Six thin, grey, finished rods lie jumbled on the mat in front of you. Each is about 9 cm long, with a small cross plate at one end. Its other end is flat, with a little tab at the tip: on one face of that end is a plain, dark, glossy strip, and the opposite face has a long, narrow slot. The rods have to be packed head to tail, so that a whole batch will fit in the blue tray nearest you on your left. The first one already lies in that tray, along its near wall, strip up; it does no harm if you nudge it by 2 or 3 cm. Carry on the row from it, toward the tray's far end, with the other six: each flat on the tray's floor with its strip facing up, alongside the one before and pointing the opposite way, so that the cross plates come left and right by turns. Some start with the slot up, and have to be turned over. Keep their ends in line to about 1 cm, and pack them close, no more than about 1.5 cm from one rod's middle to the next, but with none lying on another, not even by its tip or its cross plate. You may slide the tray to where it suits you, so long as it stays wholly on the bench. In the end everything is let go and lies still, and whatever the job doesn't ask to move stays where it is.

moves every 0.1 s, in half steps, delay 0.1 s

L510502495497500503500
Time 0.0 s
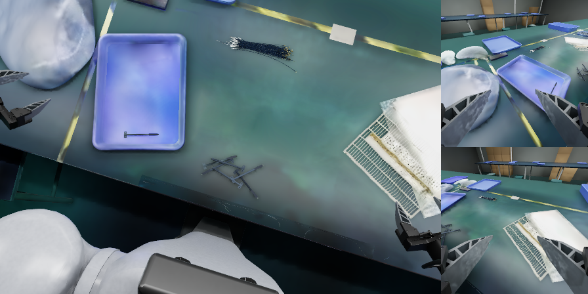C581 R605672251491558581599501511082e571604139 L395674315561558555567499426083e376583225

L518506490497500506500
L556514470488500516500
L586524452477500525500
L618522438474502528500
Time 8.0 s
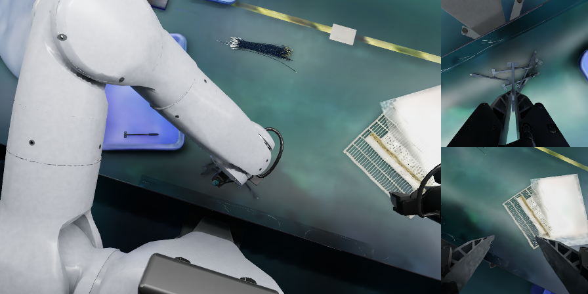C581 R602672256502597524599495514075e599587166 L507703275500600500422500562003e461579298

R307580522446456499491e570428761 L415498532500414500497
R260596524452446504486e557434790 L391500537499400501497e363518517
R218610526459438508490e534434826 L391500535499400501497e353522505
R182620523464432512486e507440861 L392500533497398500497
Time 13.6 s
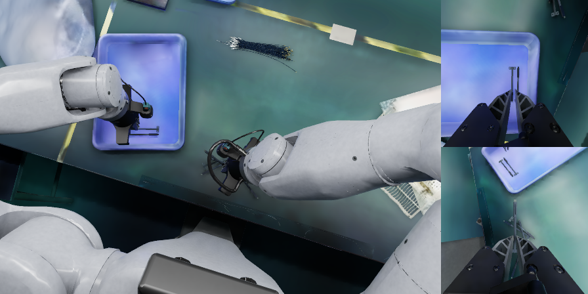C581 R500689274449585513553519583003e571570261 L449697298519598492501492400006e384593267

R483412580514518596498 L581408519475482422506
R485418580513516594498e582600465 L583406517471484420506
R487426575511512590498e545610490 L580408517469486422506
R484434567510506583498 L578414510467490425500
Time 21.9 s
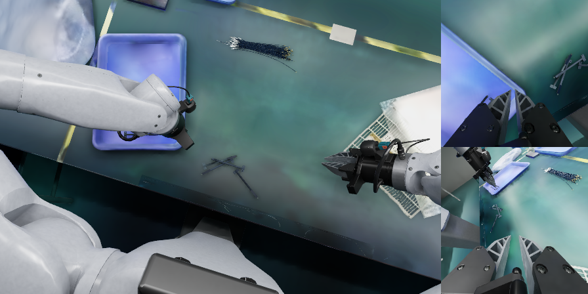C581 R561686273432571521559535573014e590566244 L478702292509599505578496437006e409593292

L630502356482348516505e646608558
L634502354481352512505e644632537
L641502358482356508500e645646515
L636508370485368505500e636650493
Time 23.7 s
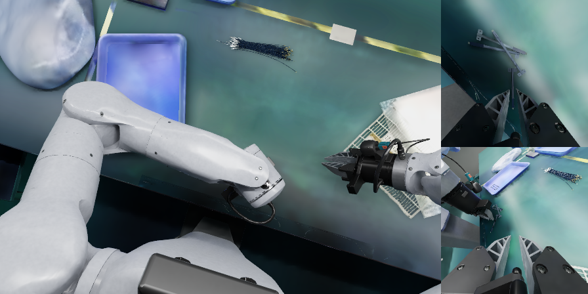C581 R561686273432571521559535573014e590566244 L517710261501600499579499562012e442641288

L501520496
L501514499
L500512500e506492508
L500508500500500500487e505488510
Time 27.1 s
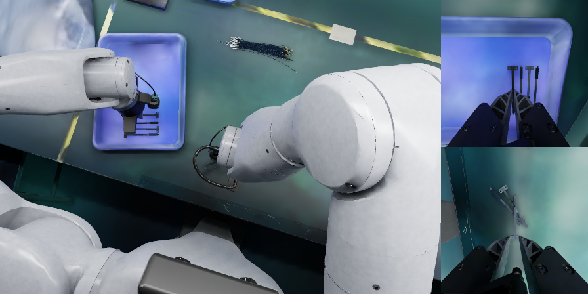C581 R511707273500600500529500596014e534568269 L444708308501600499500499400003e393592280

hold
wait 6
R497506500 L499504501
R494510500500498500500 L497508500
R494524500499496499500e525536515 L494518500
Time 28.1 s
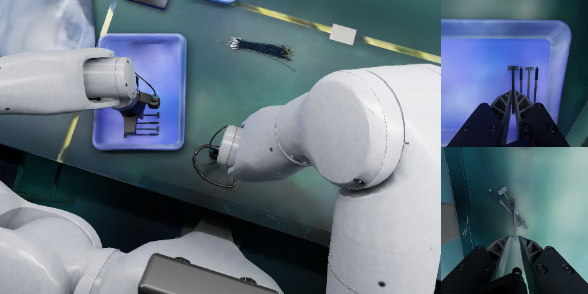C581 R510708273499600501529500596014e536570270 L445708307501600499500499400003e394592280

R494536500499494499500e530550520 L494526500
R491532497 L496524499
R496520496 L497516497
R501512499 L499508499
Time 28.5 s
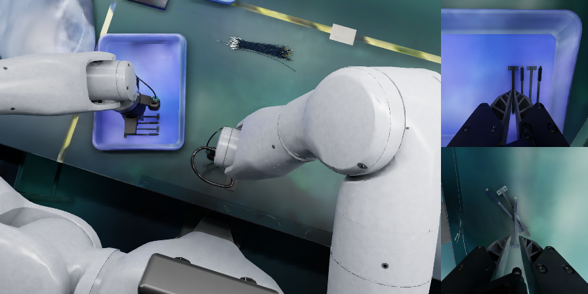C581 R509713273500600500526500596014e539576272 L444712307501600499499500400003e394594281

R501510499e520518505 L497504500
R501508499500500500486e523516505 L499502501500500500514
R499504499499502501486 L499502501500500500505e507492507
R503500500500502500495 Le507492507
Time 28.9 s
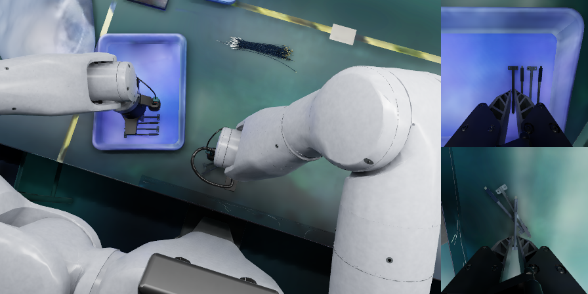C581 R509714273500600500526500597003e541578272 L445713307502600499499499400011e395594282

R503498503e506506503 L496500502
hold
hold
hold
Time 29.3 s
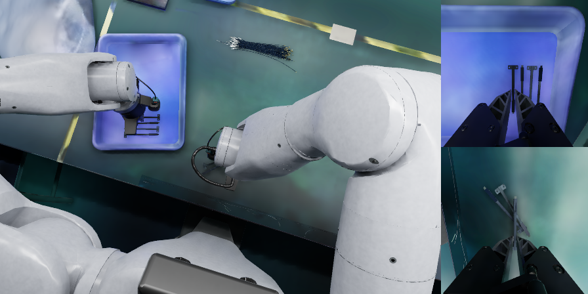C581 R510713273500600500527500596003e542578272 L444713307501600499499499400006e395593282

hold
hold
hold
R500492497 L500496500
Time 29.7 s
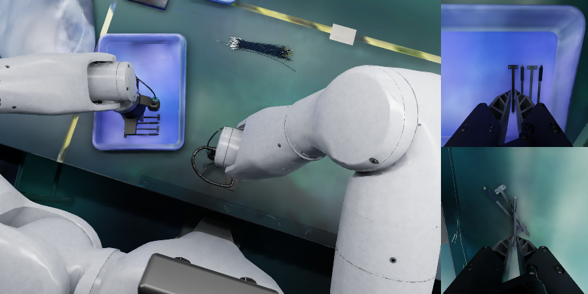C581 R510713273500600500527500596003e542577272 L444713307501600499499499400006e395593282

R499484499 L500490500
R500462503 L500486500
R500442503 L500486500
R496434510505504513498 L500470500
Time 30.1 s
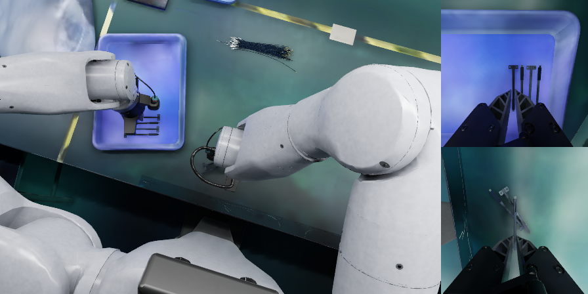C581 R510707272500600499527501596003e546572270 L444711308501600499499499400006e394591281

R491436519509510525498 L499456499
R483432533512520552498 L513446501497498489500
R472424545515528575498 L525444499494496478500
R479418552511534585498 L548430499486490451500
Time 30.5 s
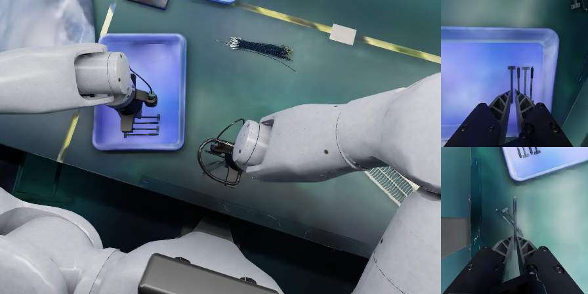C581 R504693278466594509536503593003e562567263 L447701307509600496500496400006e390590275

R476416552506534590498 L571416492477486431500
R476418555500530593498 L575408499472482422506
R478420556499526595498 L579404500471484420506
R482426554496520592498 L575408499466486422507
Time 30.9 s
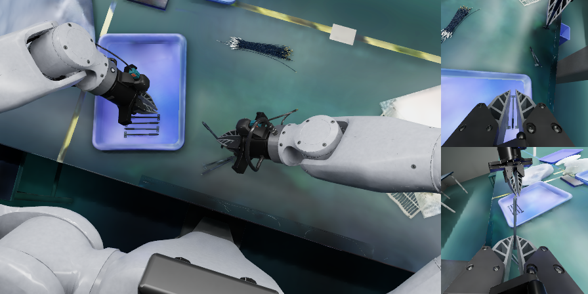C581 R496675288418553521541529587003e586577253 L464682304560577480501475403011e384593267

R480428550493514589498e526610502 L575410493464488422500
R486452539496508565498e495578520 L571420492464492428500
R486478520497500541498 L570426489465496432500
R490490507498498520498 L567454484473498447500
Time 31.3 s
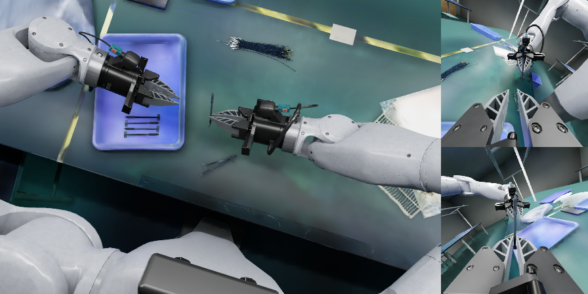C581 R493663296404508525526549583003e591592253 L481661303593525472486454412015e387595272

R499500504e481496520 L564478478479500461500
Re475480523 L559492476486502474500
R497502497 L553502479491502480500
L532504486495502490500
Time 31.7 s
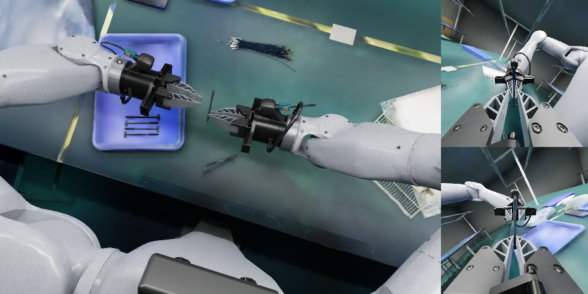C581 R493663296404506526525550583003e589594255 L493657300596501471476450417015e394598281

L512506490498502496500
Re485488513
Re485488513
R497502497
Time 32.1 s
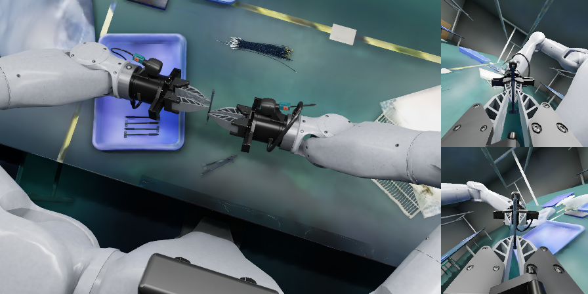C581 R493663296404506526525550583003e587593256 L494658298596499471474450417015e396600283

hold
hold
hold
hold
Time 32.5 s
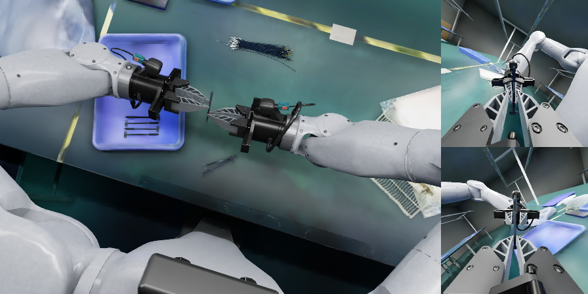C581 R492663296403506525525550583003e587592257 L494658299596499471474450417015e396600283

hold
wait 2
L503498497
L505496494
L504496496500500500485
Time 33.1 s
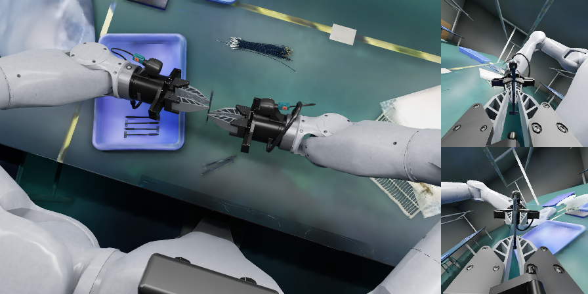C581 R492663296403506525525550583003e586592257 L495658298596499471474450417015e396600283

L501498499500500500485
L501500499500500500495
hold
hold
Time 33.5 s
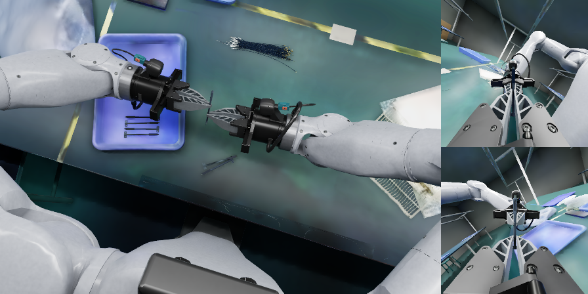C581 R492662296403506525525550583003e586592257 L495658298596499471474450417003e396600283

hold
R500500500500500500514
R503500500500500500512
R511500497500500500508 L499500499
R518500495 L497502500500500503497
R541504486498500496500e507478493 L475522506509500520497
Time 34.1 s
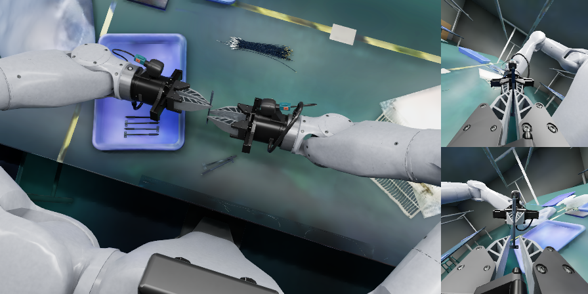C581 R494663296403506525525550583014e587591256 L495658298596499471474450417003e394599281

R560510480497502492500e512468484 L454540514517500538497
R583528471492502473500 L423562526529500560497
R599544464489502459500 L405578531538504574497
R615552462487502449500 L395578539541504579497
